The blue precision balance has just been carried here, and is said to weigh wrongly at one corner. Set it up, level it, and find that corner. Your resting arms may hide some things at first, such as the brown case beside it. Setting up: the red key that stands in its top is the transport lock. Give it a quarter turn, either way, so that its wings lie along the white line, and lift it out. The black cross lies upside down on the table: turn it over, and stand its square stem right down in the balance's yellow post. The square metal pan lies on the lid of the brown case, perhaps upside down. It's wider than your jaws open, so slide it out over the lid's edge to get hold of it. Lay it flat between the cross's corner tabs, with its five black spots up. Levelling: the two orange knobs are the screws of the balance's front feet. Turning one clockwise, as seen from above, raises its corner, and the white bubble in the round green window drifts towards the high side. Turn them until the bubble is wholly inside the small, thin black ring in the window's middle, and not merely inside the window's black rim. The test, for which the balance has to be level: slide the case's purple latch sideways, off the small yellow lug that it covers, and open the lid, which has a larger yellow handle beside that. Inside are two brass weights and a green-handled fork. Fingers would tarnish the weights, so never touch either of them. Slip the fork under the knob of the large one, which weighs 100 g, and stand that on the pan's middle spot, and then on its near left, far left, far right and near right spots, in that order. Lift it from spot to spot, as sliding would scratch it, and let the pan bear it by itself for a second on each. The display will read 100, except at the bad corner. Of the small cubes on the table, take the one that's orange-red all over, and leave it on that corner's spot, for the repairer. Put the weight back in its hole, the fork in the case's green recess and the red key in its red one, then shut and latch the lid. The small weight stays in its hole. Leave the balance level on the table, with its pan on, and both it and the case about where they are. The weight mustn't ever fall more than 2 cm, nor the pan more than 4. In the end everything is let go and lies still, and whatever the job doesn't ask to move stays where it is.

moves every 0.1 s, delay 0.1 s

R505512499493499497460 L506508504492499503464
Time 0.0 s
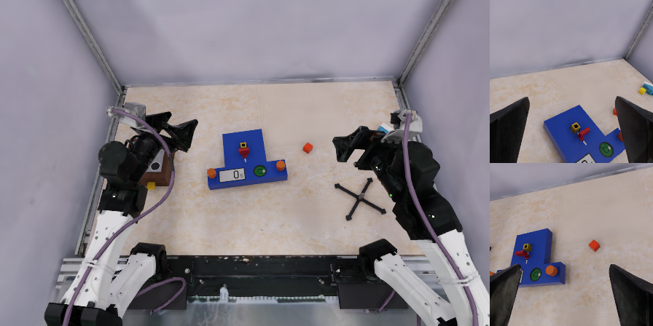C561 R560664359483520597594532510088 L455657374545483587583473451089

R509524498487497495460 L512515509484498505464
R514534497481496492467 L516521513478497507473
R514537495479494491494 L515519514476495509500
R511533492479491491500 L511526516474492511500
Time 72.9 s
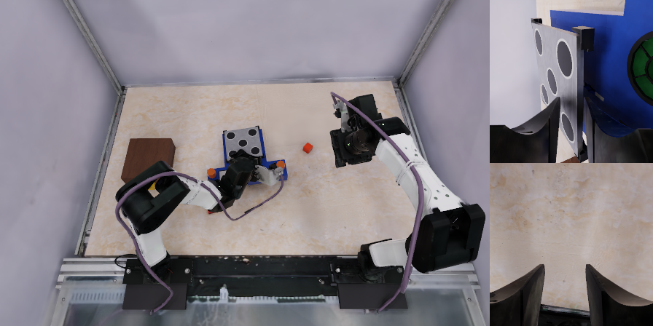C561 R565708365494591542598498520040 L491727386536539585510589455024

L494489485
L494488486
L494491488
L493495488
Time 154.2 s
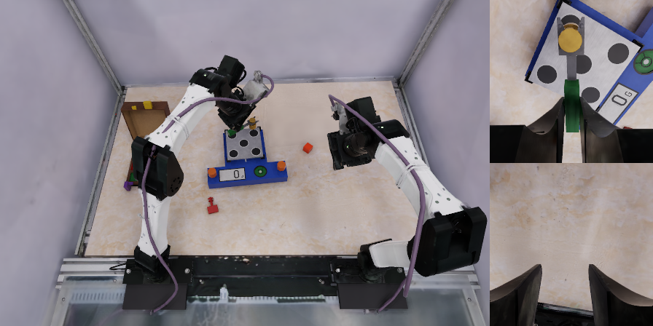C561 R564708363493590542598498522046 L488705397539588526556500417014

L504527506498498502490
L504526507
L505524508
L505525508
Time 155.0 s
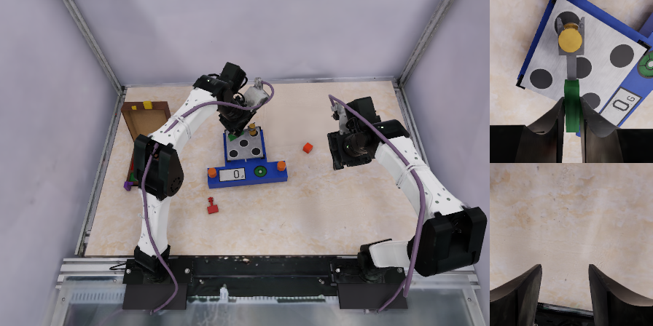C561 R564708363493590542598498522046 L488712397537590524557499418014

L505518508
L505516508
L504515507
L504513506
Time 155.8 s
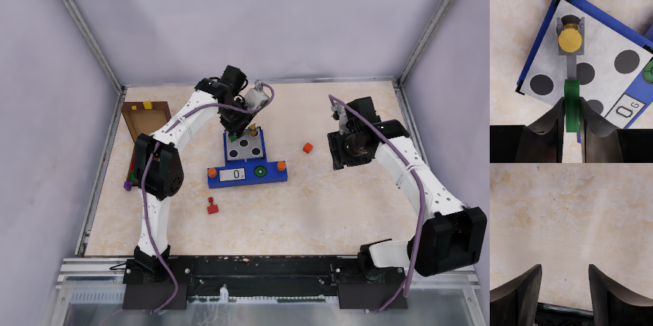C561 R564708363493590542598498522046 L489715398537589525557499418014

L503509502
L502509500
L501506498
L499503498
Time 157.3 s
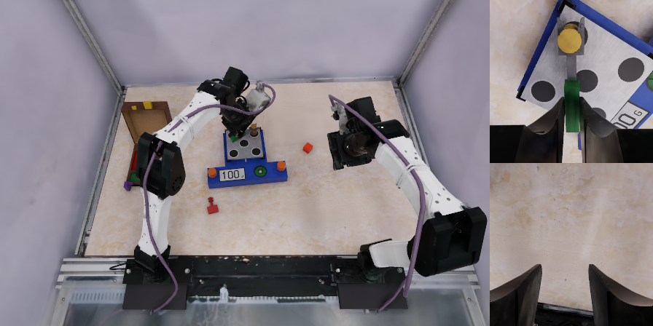C561 R564708363493590542598498522046 L489717399537589526558500418014

hold
hold
hold
hold
hold
L499500501
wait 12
L500499501
hold
hold
hold
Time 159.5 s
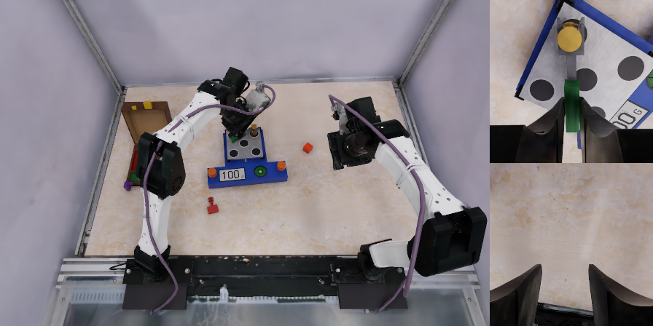C561 R564708363493590542598498522046 L489717398536590525558500418014

L501498501
L501498501
L501498501
L501498501
L501498502
L501498502
L501498501
L501498501
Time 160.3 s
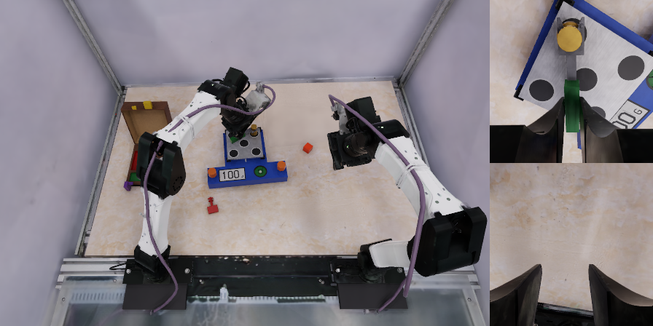C561 R564708363493590542598498522046 L489718398536590525558499418014

L501498501
L501498501
L501498501
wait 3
L500491501
L500483501
L500477500
L499477499
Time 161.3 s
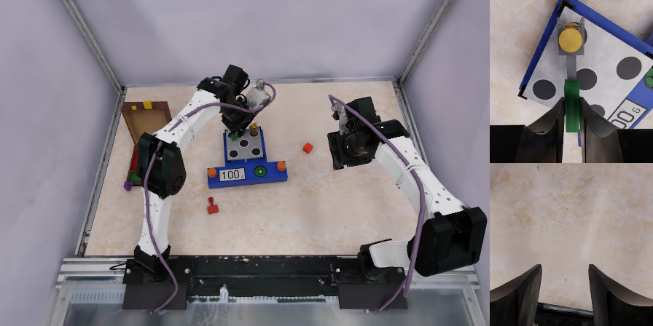C561 R564708363493590542598498522046 L490714399537589526558500418014

L499483493
L499488488
L500495473
L500496461
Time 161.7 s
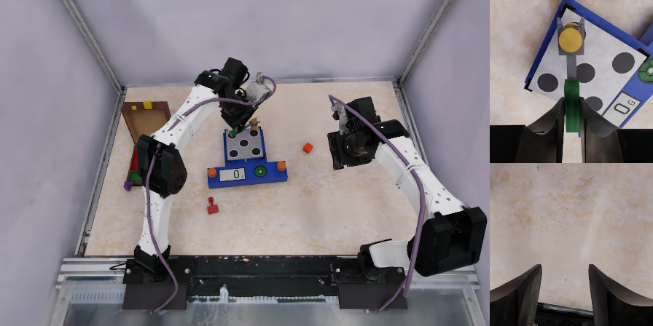C561 R564708363493590542598498522046 L490709399537589526558500418014

L501493460
L504482461504498498490
L506475472509497496490
L503480476509496496490
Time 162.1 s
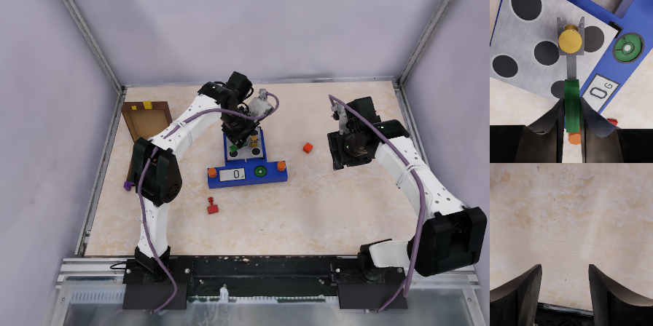C561 R564708363493590542598498522046 L489712385534592518555495417014

L501488485507496497490
L501494494507496498490
L500501502506496498490
L499506504506496499490
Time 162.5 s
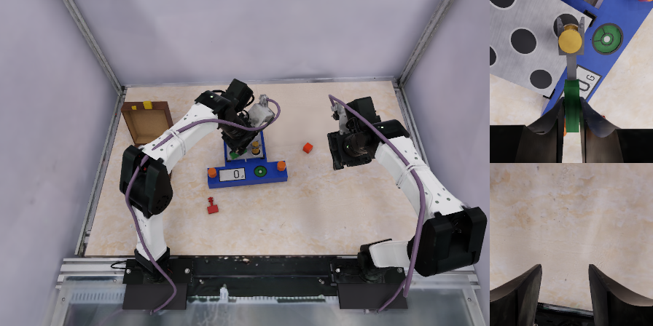C561 R564708363493590542598498522046 L490711378536591519555496417014

L500500504506497498490
L500498505507497498490
L501497505507497498490
L500498504506497498490
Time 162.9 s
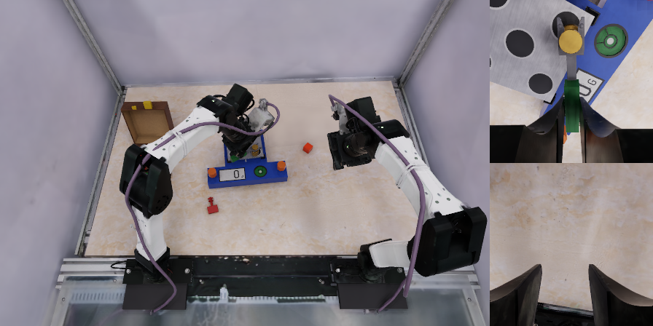C561 R564708363493590542598498522046 L490715378536591520556496417014

L499499503506497499490
L499499503506497499490
L499500503506497499490
L499500503505497499490
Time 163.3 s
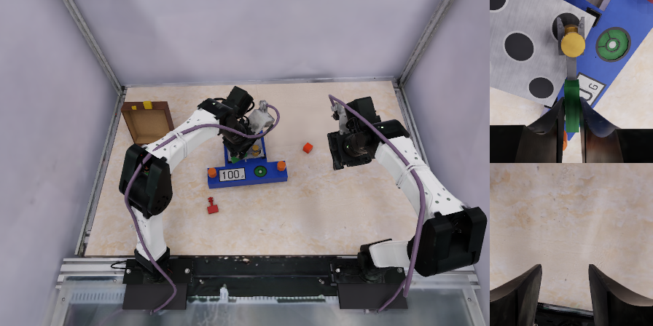C561 R564708363493590542598498522046 L490717379536591520556496417014

L498497502505497499490
L498497502505497500490
L497497501504497500490
L497496501504497500490
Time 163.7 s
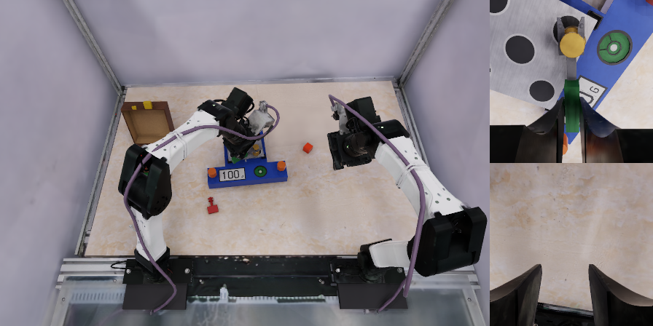C561 R564708363493590542598498522046 L491718379537590521556497417014

L497496501504497500490
L497496501504497500490
L497496501504497500490
L497496502503498501490
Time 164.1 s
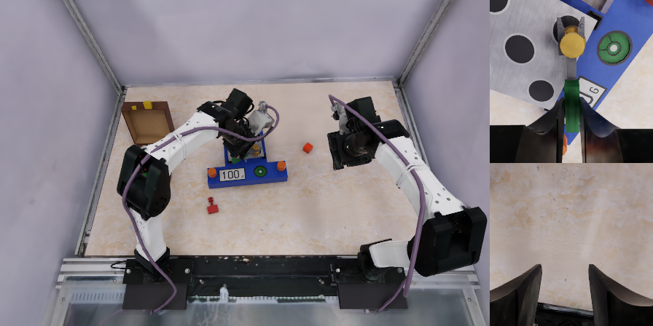C561 R564708363493590542598498522046 L490718379537590523557497418014

L499496502
L500497502
L500498501
L501498501
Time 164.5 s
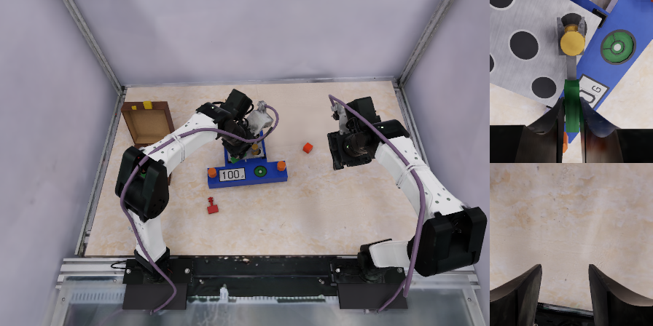C561 R564708363493590542598498522046 L490717379536590525558500419014

hold
L501498501
hold
hold
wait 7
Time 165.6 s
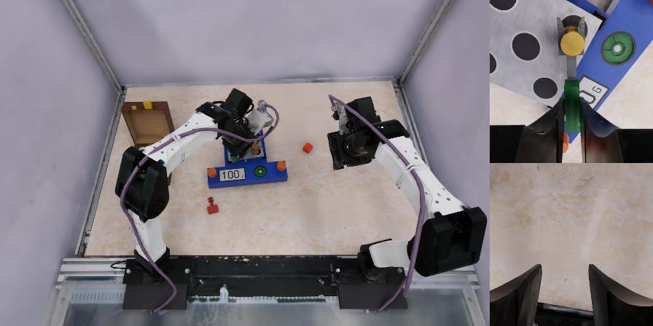C561 R564708363493590542598498522046 L490717379536590526558500419014

hold
R496507510501495501500 L500493499
R492513521502489502500 L500485499
R489520530504484502500 L499479499
R487524536505481502500 L499478498
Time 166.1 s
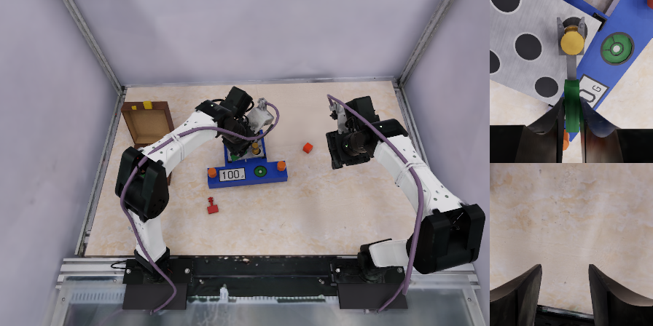C561 R563709365490590542597499525046 L490714380537589527558500419014

R486524537506479503500 L486477496498496500490
R485524537507479503500 L474476495497492501490
R489517528506484503500 L475483494497493501490
R489515526506484503500 L465486495498490501490
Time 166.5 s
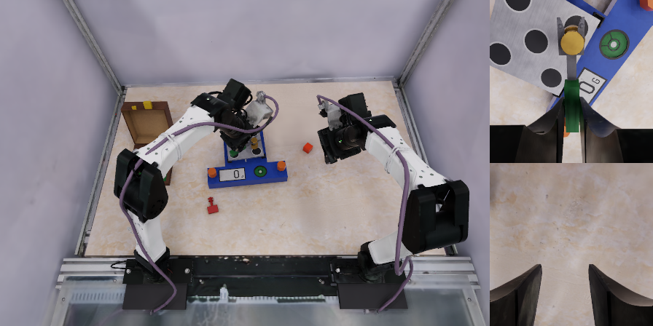C561 R559716375481589542591500541046 L488708380536589527560500420014

R489514525505484503500 L460492496499488500490
R490515524505485503500 L460497495499488500490
R489517526504485503500 L454507494498487501490
R487513529506484503500 L455513495498488501490
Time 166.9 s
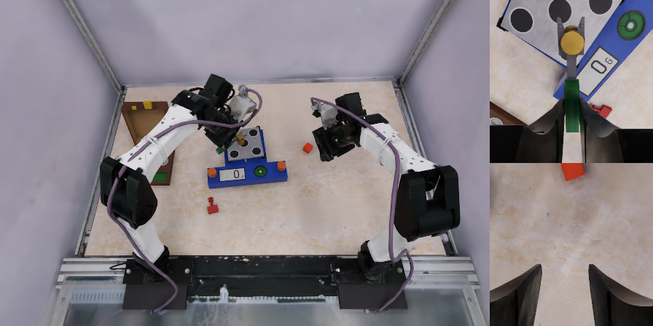C561 R557722380475588541586501552046 L478703380534589532568500426014

R488508529507485503500 L461516495498490501490
R487507533508484504500 L460517498499490500490
R487506535509484504500 L460516501501490499490
R488504533509485504500 L465515501501491499490
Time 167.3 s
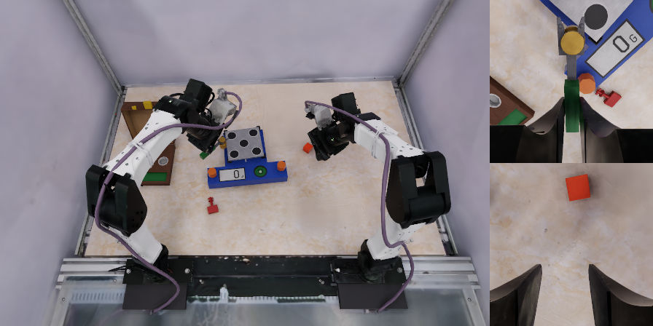C561 R555728385468587538579501562046 L465706378529590533576500435014

R487506533508484504500 L463516501501492499490
R486507533508484504500 L464517501502493499490
R487505532508485504500 L467518500501494499490
R490501524507489504500 L465520499501493498490
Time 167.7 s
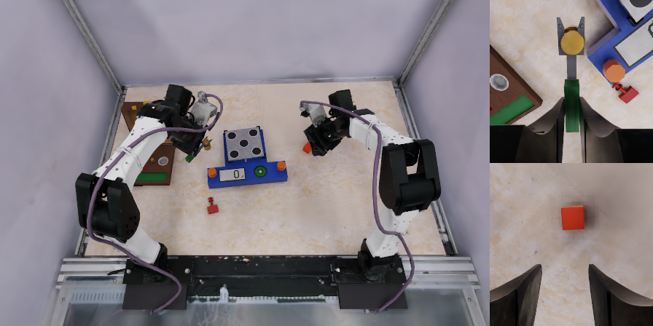C561 R552732393462585537570501571046 L452709378524590536583500444014

R493497515505492503500 L465520500501493498490
R495492511505495503500 L470520500501495498490
R495492510504496503500 L468521499501494498490
R496493508503497503500 L468522499502494497490
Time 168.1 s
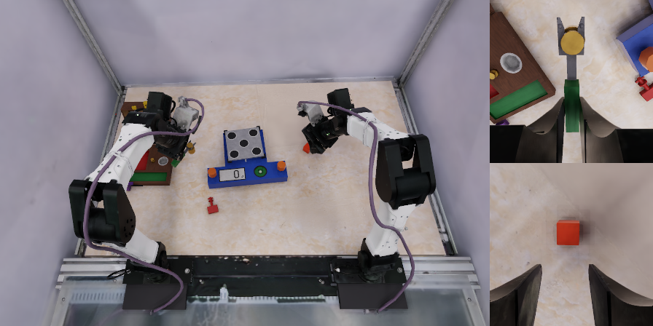C561 R551734395459584536566500575046 L440714377520590538588501452014

R497494508503497502500 L471521499502494497490
R497495507503498502500 L468522499502493497490
R498498504 L470521501502494498490
L472521500502494497490
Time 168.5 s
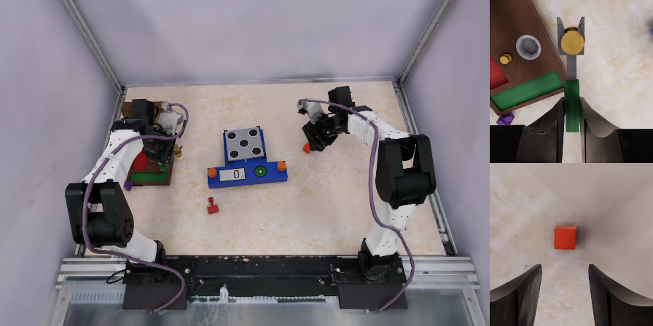C561 R550732397457582538564499577046 L429719377516590540592501461014

L482517500501497498490
L487516500501498497490
L490515500501499497490
L489517499500498497490
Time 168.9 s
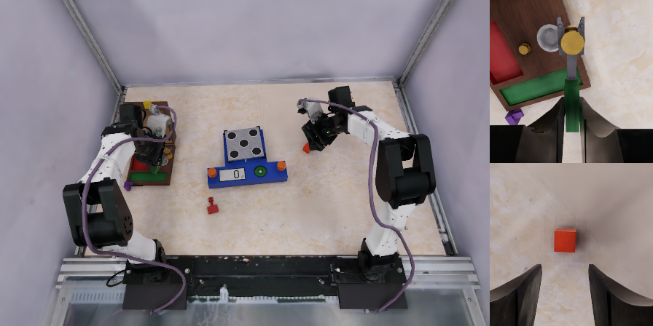C561 R550732398456581538564499577046 L421722377513590542594502467014

L488518497500497497490
L492517498499498497490
L494518498499499497490
L495517498499499497490
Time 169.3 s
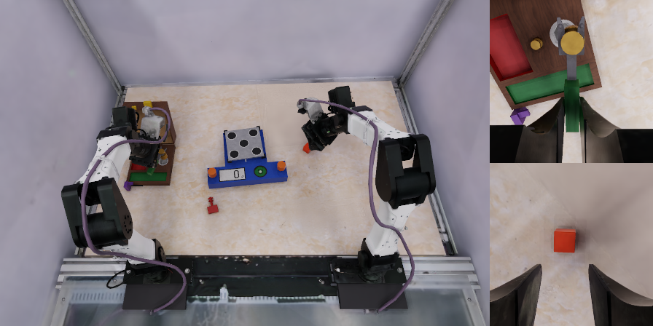C561 R550732398456581538564499577046 L417723377511589544596502471014

L495518498499499497490
L495519497498499497490
L498518497498500497490
L500516497498501497490
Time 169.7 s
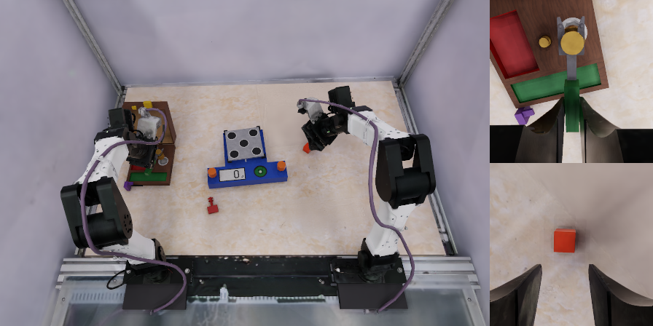C561 R550732398456581538564499577046 L415724377510589545596502474014

L502517497498501497490
L503516497497501497490
L503516497497501497490
L503516497497501497490
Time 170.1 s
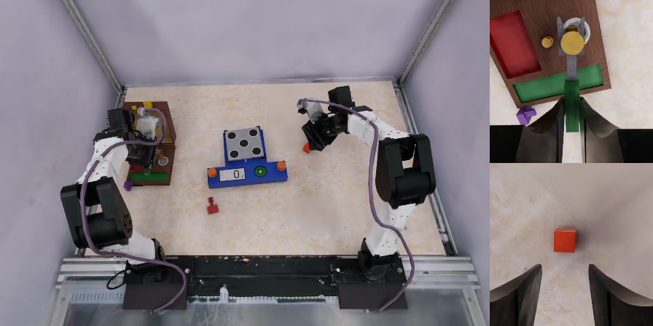C561 R550732398456581538564499577046 L414724377510588546597503474014

L503515497497501497490
L502511497498501497490
L501504499
hold
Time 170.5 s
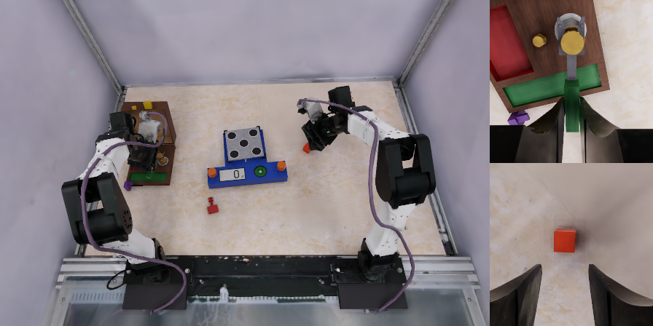C561 R550732398456581538564499577046 L415728376512590543596499473014

L500498501
hold
hold
hold
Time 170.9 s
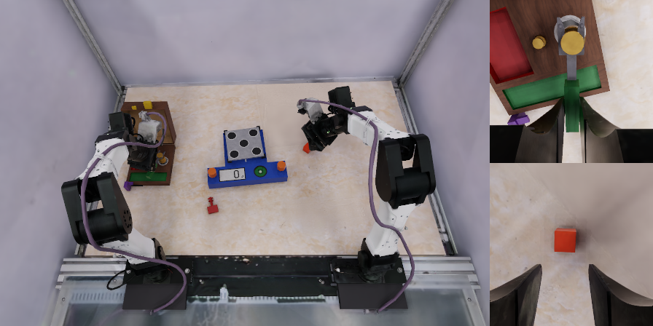C561 R550732397456581538564499577046 L415728376513589543596499473014

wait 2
R496503503500501500500 L499500501
R493506506500503500500 L499501502
R489509509500504500500 L499504502
R486511511500504499500 L499506502
R488514509500503499500 L499510502
R490514508 L499514501
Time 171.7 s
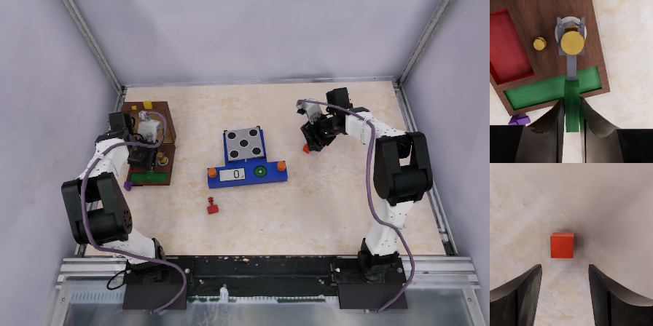C561 R549736399457582538567500575046 L415728377513589544596499473014

R493513507 L499517501
R496514506 L499516501
R496514503 L499513502
R496513502 L499510502
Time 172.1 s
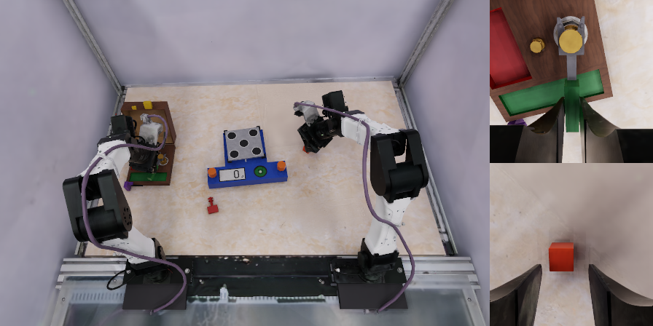C561 R548739400458582539567499574046 L415732377513589543596499473014

R496512502 L500508501
R496511502 L500508501
R496511502 L500508501
R496512502 L500508500
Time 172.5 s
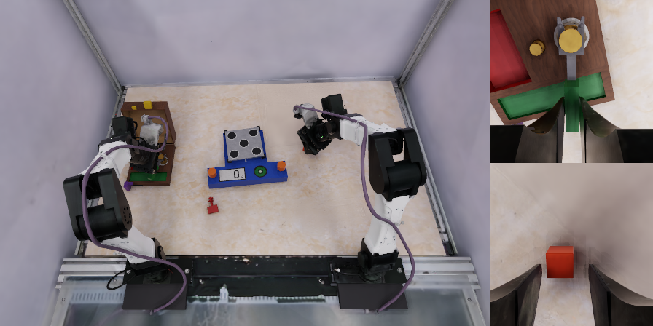C561 R548743400458582540568499574046 L415733377513589544596499473014

R496509502 L500507500
R496505502 L500506500
R496503501 L500505500
R497502501 L500505500
